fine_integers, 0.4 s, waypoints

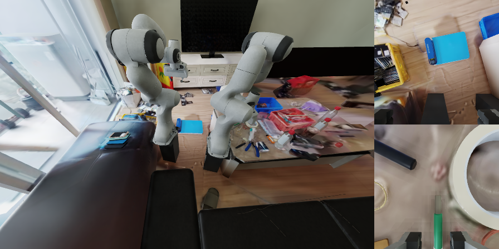R 275 -413 22, 0 1 -100, -74 -67 0, 26. L 325 215 307, -3 -1 -100, 1 -100 0, 78. Camera -597 -104 760, 68 16 -72, 24 -97 0
27495,-41271,2249,-28629,12792,69,2629,32464,21503,30708,31361,121,-524,7764

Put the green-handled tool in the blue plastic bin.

27511,-41314,1163,-28657,12783,-23,2580,32464,21503,30708,31361,121,-524,7800
